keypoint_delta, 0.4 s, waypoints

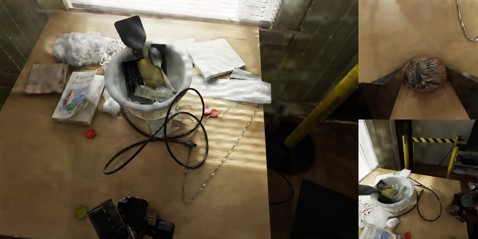R -95 747 117, 14 85 51, 97 -2 -24, 67. Camera 765, 0 87 49, 100 0 0

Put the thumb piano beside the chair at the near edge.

R500481500504499498494499502
